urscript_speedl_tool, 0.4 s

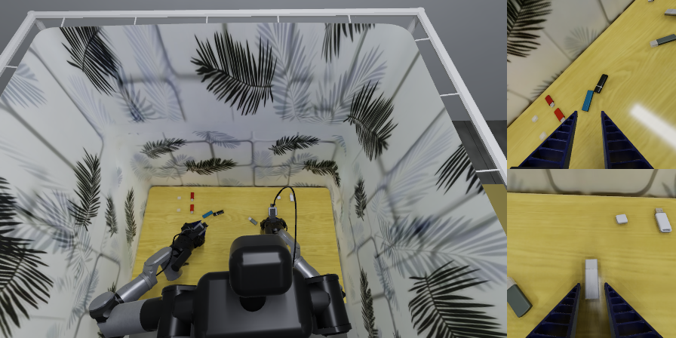R 93 1406 537, -6 68 73, 100 0 8, 33. L -246 1304 466, 35 52 78, 69 42 -59, 33. Camera 1422, 0 86 51, 100 0 0

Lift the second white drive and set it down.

speedl(in_tool([-0.005, 0.001, 0.007, 0.00, 0.00, -0.01]), a=5) # right
rq_move(182) # right
speedl(in_tool([0.000, 0.000, 0.000, 0.00, 0.00, 0.00]), a=5) # left
rq_move(170) # left
